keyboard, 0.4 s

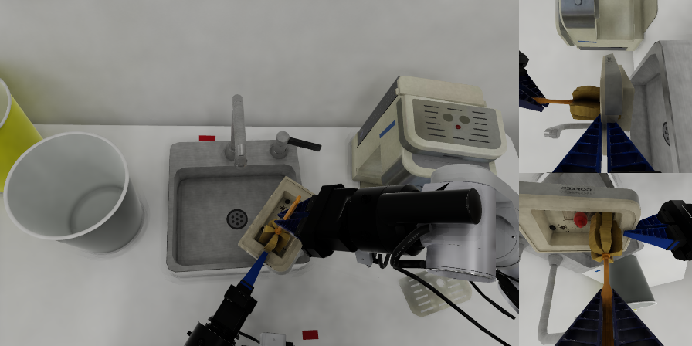R 89 573 176, -54 81 20, -45 -8 -89, 13. L 68 678 131, 55 1 84, 0 100 -1, 8. Camera 827, 8 91 42, 100 -9 0

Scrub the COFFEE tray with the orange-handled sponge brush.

R> d10 r34 w25 i3 l2 x13 L> x8
